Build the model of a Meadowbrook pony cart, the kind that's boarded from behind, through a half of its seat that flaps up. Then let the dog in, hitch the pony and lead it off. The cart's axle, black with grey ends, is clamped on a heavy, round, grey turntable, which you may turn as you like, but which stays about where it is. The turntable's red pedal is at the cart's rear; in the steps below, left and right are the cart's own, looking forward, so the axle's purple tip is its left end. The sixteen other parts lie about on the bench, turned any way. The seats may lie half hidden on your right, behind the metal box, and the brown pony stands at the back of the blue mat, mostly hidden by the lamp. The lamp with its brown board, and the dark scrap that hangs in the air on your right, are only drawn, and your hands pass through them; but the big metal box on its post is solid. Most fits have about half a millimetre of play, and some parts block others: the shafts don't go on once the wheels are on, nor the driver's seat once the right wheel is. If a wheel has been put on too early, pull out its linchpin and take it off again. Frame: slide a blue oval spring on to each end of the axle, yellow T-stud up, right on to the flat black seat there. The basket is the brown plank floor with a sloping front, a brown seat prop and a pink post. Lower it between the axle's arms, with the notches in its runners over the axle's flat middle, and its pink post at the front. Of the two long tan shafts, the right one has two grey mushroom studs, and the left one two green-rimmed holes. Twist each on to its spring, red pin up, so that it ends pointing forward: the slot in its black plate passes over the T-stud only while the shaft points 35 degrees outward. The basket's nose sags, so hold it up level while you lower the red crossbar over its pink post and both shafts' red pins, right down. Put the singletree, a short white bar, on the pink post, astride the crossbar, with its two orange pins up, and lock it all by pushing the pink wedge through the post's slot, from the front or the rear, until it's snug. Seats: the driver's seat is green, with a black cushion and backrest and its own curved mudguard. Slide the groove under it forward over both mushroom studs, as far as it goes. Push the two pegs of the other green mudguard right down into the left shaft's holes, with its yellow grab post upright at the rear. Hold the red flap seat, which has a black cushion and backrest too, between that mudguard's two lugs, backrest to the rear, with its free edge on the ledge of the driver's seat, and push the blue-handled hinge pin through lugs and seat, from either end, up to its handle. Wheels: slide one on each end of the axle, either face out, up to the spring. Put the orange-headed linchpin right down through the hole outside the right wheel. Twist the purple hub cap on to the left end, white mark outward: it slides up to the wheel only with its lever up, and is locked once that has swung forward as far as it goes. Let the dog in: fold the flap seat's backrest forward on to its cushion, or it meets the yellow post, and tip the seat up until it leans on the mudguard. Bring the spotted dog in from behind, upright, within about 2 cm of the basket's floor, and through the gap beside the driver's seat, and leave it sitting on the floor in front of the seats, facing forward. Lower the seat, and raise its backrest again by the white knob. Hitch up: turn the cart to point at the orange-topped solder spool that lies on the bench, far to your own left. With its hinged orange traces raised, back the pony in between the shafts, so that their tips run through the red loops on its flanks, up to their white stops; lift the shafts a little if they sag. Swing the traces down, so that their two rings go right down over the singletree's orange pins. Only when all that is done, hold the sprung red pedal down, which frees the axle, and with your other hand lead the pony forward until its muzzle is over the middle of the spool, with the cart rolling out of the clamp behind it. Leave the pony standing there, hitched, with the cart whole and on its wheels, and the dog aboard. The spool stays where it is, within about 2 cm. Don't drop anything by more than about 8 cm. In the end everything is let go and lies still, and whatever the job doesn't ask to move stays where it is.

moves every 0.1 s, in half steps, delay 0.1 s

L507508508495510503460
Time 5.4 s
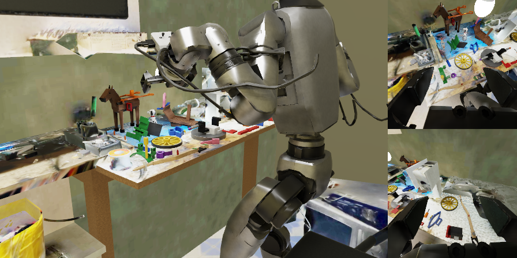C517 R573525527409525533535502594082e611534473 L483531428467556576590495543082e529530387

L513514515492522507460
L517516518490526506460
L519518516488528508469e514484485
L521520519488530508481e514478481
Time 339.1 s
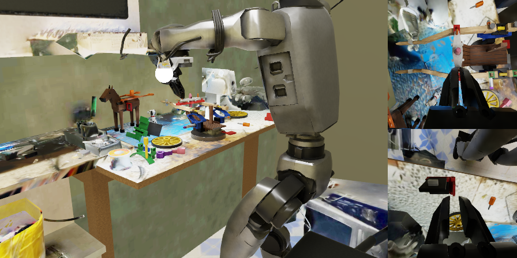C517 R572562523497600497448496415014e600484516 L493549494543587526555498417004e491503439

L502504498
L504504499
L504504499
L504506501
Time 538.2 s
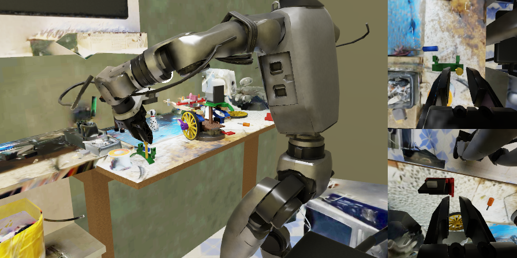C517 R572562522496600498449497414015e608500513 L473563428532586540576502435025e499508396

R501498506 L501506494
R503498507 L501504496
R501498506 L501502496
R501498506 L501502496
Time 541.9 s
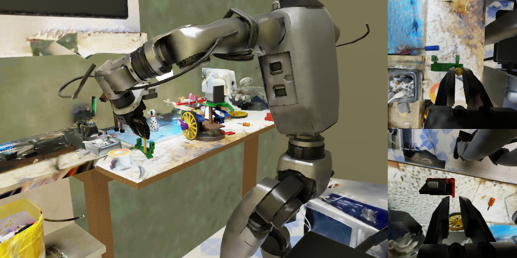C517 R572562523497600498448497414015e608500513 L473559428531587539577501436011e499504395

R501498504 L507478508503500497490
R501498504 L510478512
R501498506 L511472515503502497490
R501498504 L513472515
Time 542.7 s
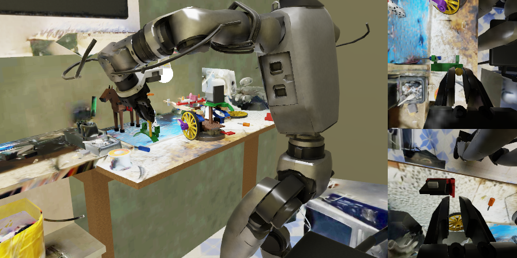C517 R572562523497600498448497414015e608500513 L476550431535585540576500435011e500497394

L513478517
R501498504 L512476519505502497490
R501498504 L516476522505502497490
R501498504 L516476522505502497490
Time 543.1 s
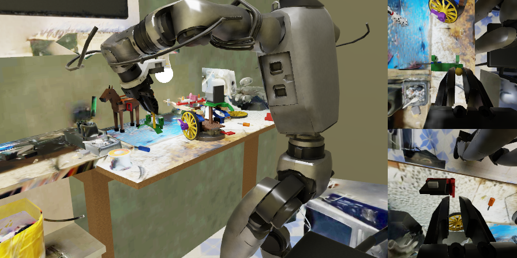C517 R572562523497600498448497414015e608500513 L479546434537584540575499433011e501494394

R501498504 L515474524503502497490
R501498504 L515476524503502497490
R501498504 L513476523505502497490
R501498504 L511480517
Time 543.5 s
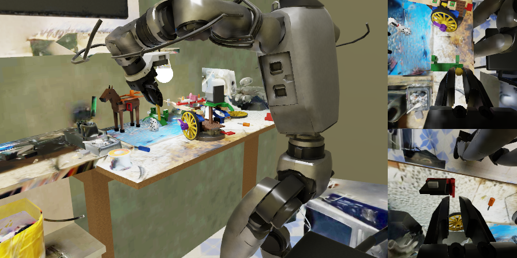C517 R572562523497600498448497414015e608500513 L482542438539583541574499432011e501491394

R501498504 L512488521503504497490
R501498504 L515492526
R501498504 L518496529502506498490
R501498504 L521500525500506500490
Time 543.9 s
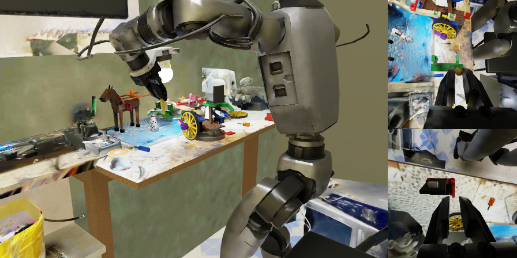C517 R572562523497600499448497414015e608500513 L484540441541581541572498431011e501491394

R499498504 L518498529502506500490
L518498529500506500490
L518498530500506500490
L515500524
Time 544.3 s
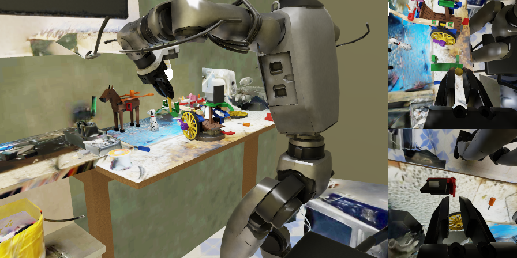C517 R572561523497600499448497415015e608500513 L488539446543581540569498428011e500493395

L516502522500506500490
L517502524500506502490
L520500529500508502490e492510510
L521500527499506504490
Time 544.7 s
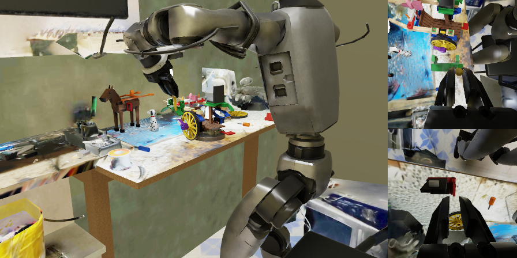C517 R572561523497600499448497415015e608500513 L491539451544581538566499425011e499496396

L521506525498506502490
L524510523496506501490
L521506527498508502490
L516504522498506502490
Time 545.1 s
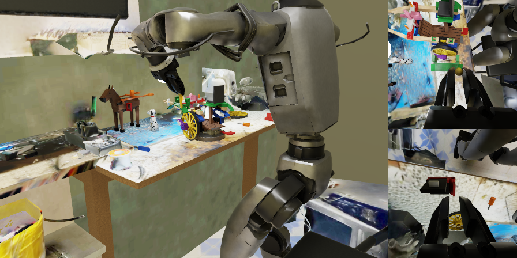C517 R572561523497600499448497415015e608500513 L495539455545582535563499423011e497497398

L514504519497504503490
L512502519497504503490
L514502519499506504490
L512502519499504504490
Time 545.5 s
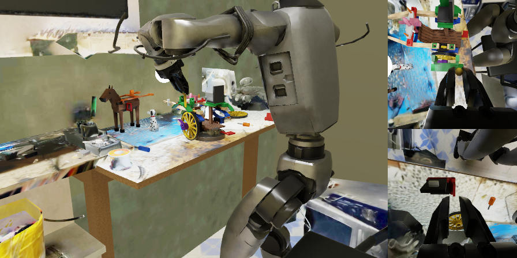C517 R572561523497600499448497415015e608500513 L497539459545583534561499421011e495500401

L511502515499504504490
L511502517499504504490
L509502514
L509502514499504504490
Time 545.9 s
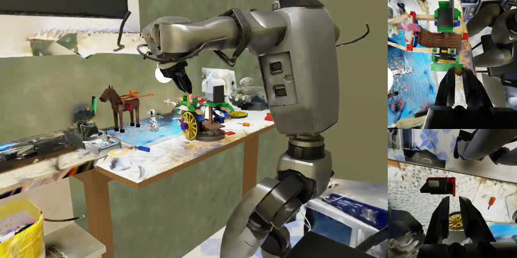C517 R572561523497600499448497415015e608500513 L499539461544584532560499420011e494501403

L508502512
L507500514e494494511
L506500511502502502490e496492509
L506502510500504502490
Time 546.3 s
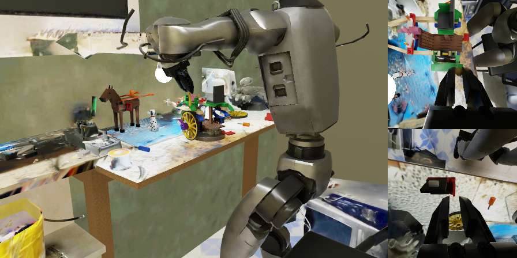C517 R572561523497600499448497415015e608500513 L500539462543585531559500419011e493501404

L509504508
L506500510
L506500510
L506500511502504502490
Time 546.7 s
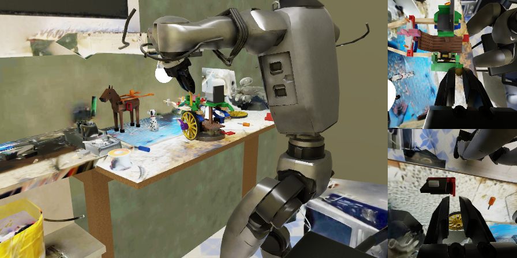C517 R572561523497600499448497415015e608500513 L501539463543585530558499419011e493501406

L506500511
L504500511
L504498511501502504490
L506498511
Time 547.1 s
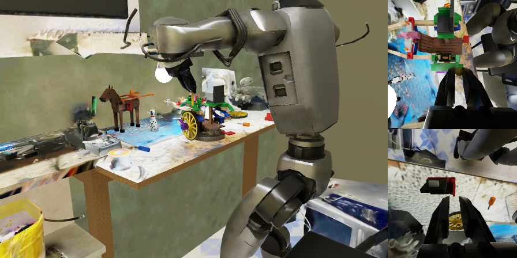C517 R572561523497600499448497415015e608500513 L502540464543585529557499418011e492501407

L506500511
L504500511
L502500509
L501498506
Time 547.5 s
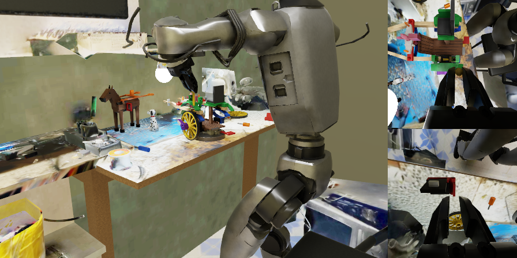C517 R572561523497600499448497415015e608500513 L503540465543586529557499418011e492501408

L501498506
L499498506
L501498506
L501498506
L501498506
L501498506
L501498506
L499500504
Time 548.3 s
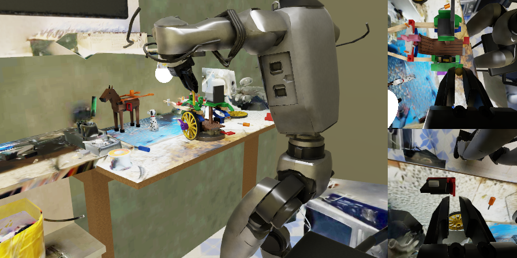C517 R572561523497600499448497415015e608500513 L503540466543586529557499418011e492501408

hold
hold
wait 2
L500502502500502500490
L499504504
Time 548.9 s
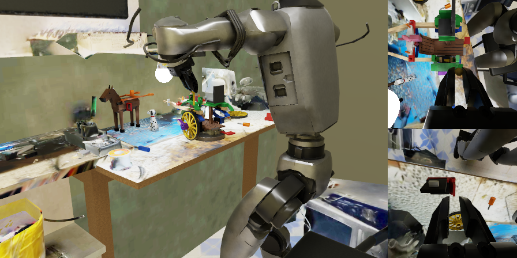C517 R572561523497600499448497415015e608500513 L503540466542586529557500418011e492502408

L497506503498502500490
L498508502497500497490
L496508501
L496508501497498497490
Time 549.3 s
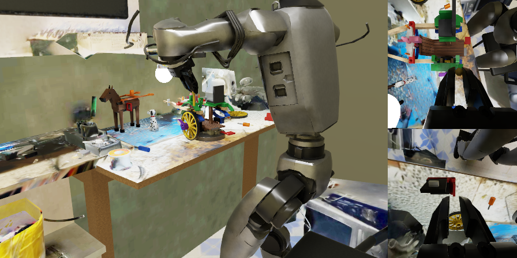C517 R572561523497600499448497415015e608500513 L503541467543586528555500417011e491502409

L496508501
L496508501495500497490
L498504500
Le500490502
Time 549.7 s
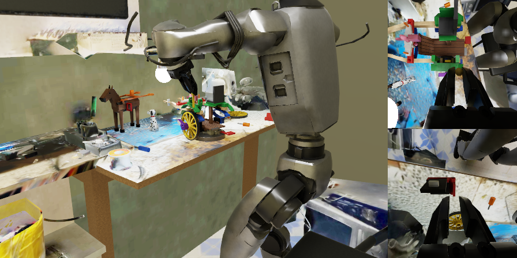C517 R572561523497600499448497415015e608500513 L502542467544586527555498417011e491503410

Le500490498
hold
hold
hold
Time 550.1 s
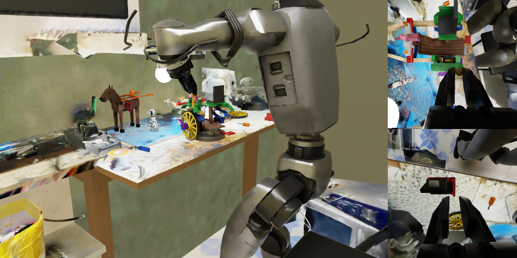C517 R572561523497600499448497415015e608500513 L502542467543586526555497416011e491502410

hold
hold
hold
hold
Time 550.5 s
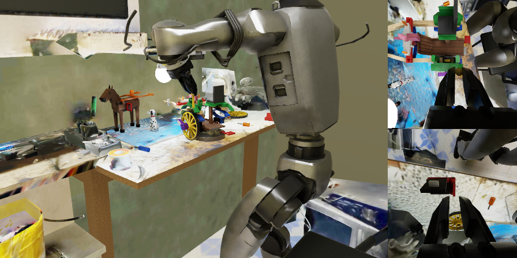C517 R572561523497600499448497415015e608500513 L502542467544586526555497417011e491502410

hold
L498500500
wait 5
L498500500500498502490
hold
hold
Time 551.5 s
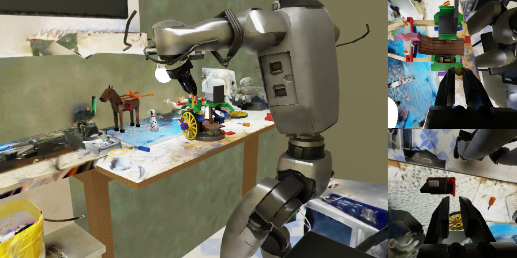C517 R572561523497600499448497415015e608500513 L502542467544586526556496417011e491502410

hold
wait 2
L500500500502500498490
L502500502
hold
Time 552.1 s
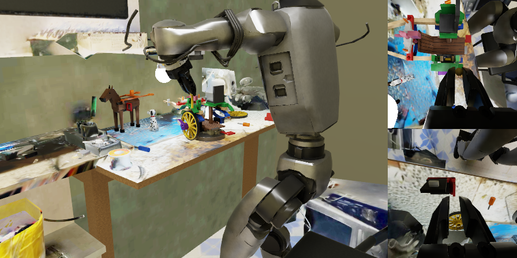C517 R572561523497600499448497415015e608500513 L501542467543586526557497418011e491502410

hold
hold
hold
hold
hold
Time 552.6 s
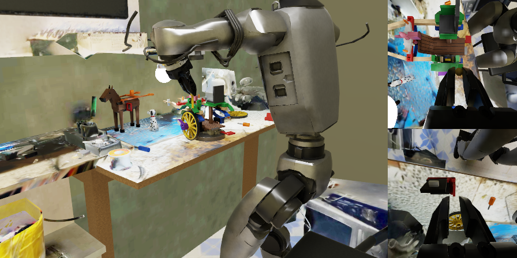C517 R572561523497600499448497415015e608500513 L502542467544586527556497418011e491502410

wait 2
L500504500
L500506500
L500508500498502502490
L500506500
L498508498
L498510498
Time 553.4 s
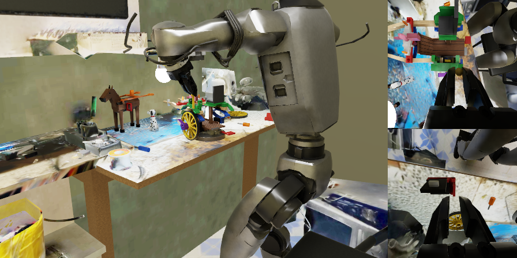C517 R572561523497600499448497415015e608500513 L502542467544586526556497417011e491503410

L500512498
L500512498
L500514498
L500516498
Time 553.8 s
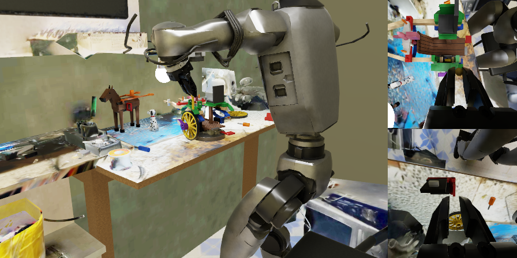C517 R572561523497600499448497415015e608500513 L502543467544586526556497417011e491503410

L500512498
L500510498
L500508498
L500506498
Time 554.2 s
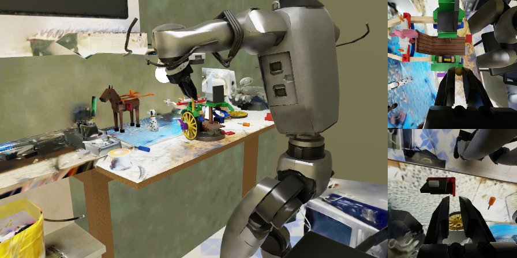C517 R572561523497600499448497415015e608500513 L502545467544586526556497417011e491503410

L500506498
L500506498
L500506498
L500506498
L500506498
L500506498
L500506498
L500506498
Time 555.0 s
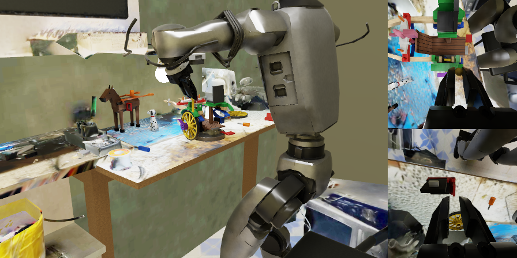C517 R572561523497600499448497415015e608500513 L502545467544586526555497417011e491503410

L502506498
L502506498
L500506498
L500502498
L500500500500500500490
L500500500500500500514
L500500500500500500510
L500500500500500500507
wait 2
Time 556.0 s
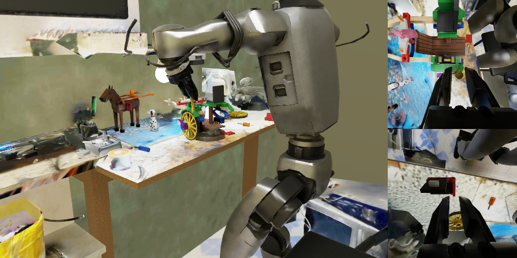C517 R572561523497600499448497415015e608500513 L502545467544586526555497417020e491503410

hold
L495488497
L491476494
L489468496
L489464496
L489464496
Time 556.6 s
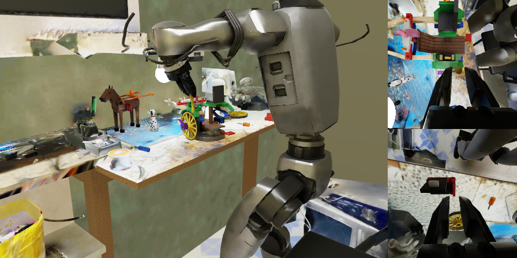C517 R572561523497600499448497415015e608500513 L501542466543586526555497417020e491502410

L489464496
L492474498
L496486499
L498492500
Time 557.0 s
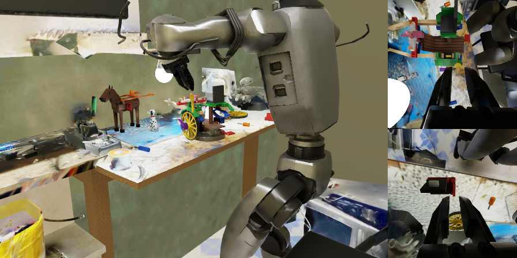C517 R572561523497600499448497415015e608500513 L499538466543586526555497417020e491500410

L498494502
L498494502
L500494502
L500494502
L500494502
L500494502
L500494502
L500494502
L498494502
L498494502
L500496502
L500496500
L500496500
R498512500497500495500 L493502496501508506506
R494524501494498490500 L487508493502514511506
R495534497489498485500 L482514488501520515500
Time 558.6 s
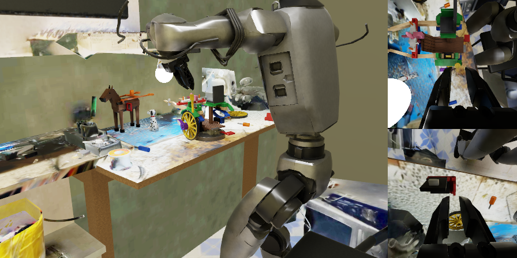C517 R570562524497600498448497415015e606502514 L499538465543587525552499415025e491500409

R505532495489498483500 L484516488499516512500
R511528496492500488500e479502510 L481520486499518516500
R511524498497500493500e490494506 L477522483500522518500
R507524497 L477522483500522518500e502488492
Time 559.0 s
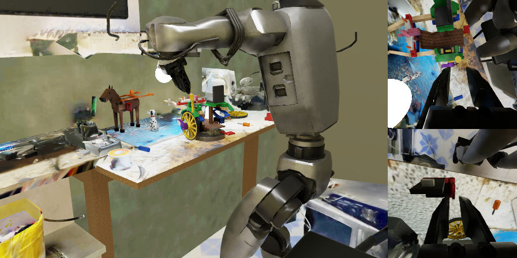C517 R570566524503600494448496415015e602505515 L496540464539590522543503410025e491500409

R501524494 L477522483500524518500e501486494
R499522496 L477524483500524518500
R500520498 L481526482501524516500
R500514498 L477522483500524518500
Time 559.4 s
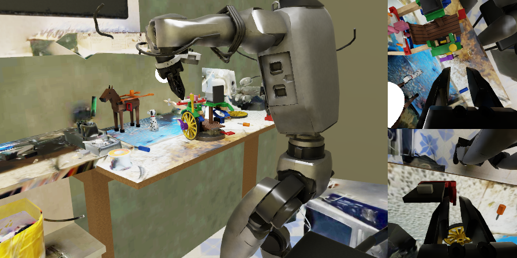C517 R571570523504600494447497415015e601505515 L493543461532593517529508405025e492499408

R500508498e493492505 L477524483500524518500
R500504498e495488505 L477522485500522518500
R501502496 L479522483500524518500
R500504492 L477522483500524518500
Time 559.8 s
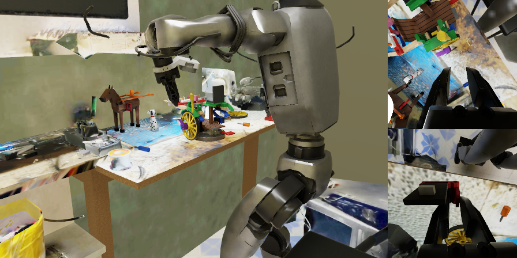C517 R571571524504600495447498415015e601504516 L489547459524596514514511402025e492499407

R499502496 L479522483500524518500
L477522483500524518500
L478524481500524518500
L478522481500522518500
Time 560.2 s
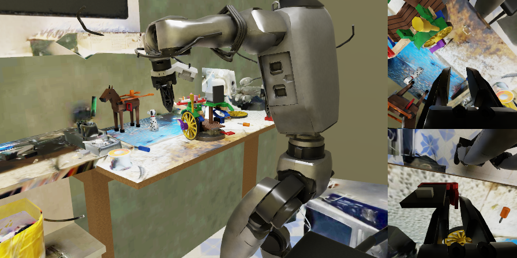C517 R571571524504600494447497415015e601504516 L485551456514598513496513401025e492500406

L478522481500522518500
Re495490505 L477522483500524518500
Re495490505 L479522483500524518500
L478522481498524518500
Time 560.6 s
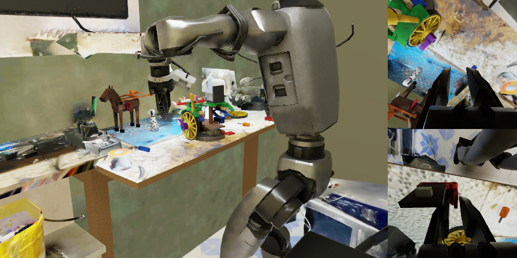C517 R571571524504600495448498415015e601504516 L482555454505599513481513403025e493500406

R502502492 L478522481498524518500
L478522481498522518500
L479522481501522516500
L481520482499520516500
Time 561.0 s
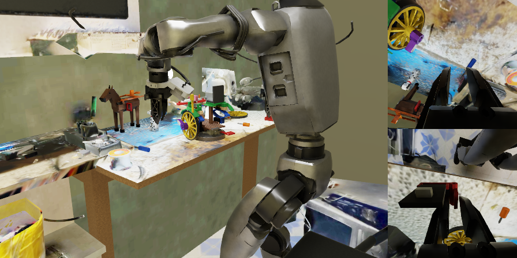C517 R571572523504600494448497415015e601503516 L478558452496599513466511406025e493501405

L481518484499518514500
L483516486499516514500
L485514484499514512500
L486512487499514512500
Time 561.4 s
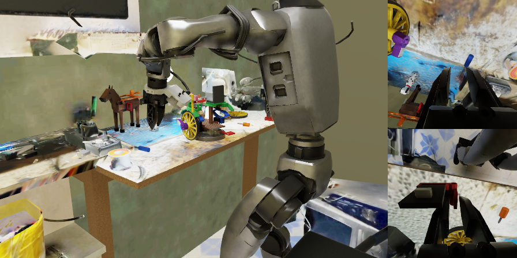C517 R571571523504600494448497415015e601503516 L476561450491599514457509410025e494501404

L488510489500512510500
L490510490500512510500
L490510490500510508500
L492508490498510508500
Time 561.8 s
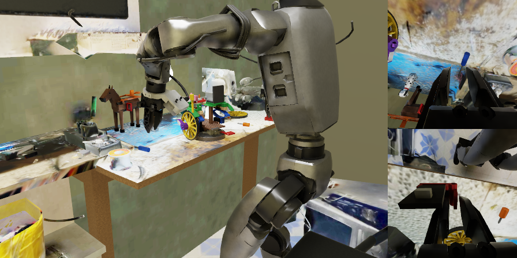C517 R571572523504600494448497415015e601503516 L474563448486598516450506414025e494501403

L493506492499508506500
L493506492499508506500
L493506492499506504500
L493506492499506506500
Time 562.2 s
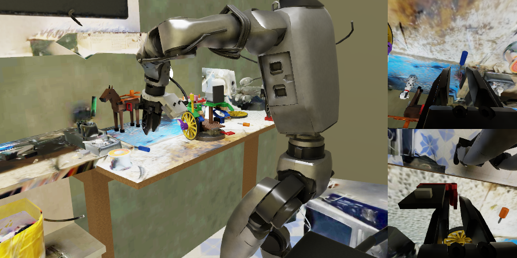C517 R571572523504600494448497415015e601503516 L473564448483597517445505416025e494501403

L494506490499506506500
L494506490499506506500
Re493492505 L493506492499506504500
Re493492505 L493506492499506504500
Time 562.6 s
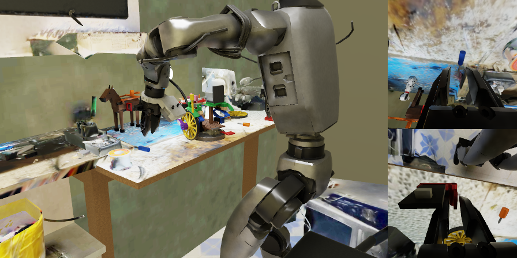C517 R571571523504600494448497415015e601503516 L472564447481597518442504418025e495501402

L494508490499506504500
R499502496 L496508491499506506500
L494506490499504506500
L494506490499504506500
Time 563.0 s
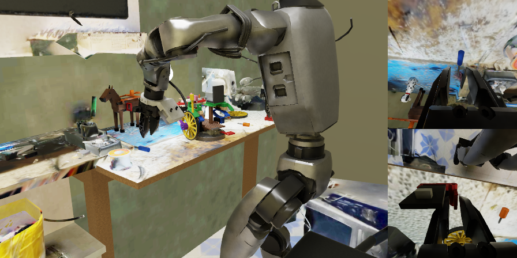C517 R571571523504600494448497415015e600502517 L471565447480596519440503420025e495501402

L496506491499504504500
L498506491
L499504494
L501504494
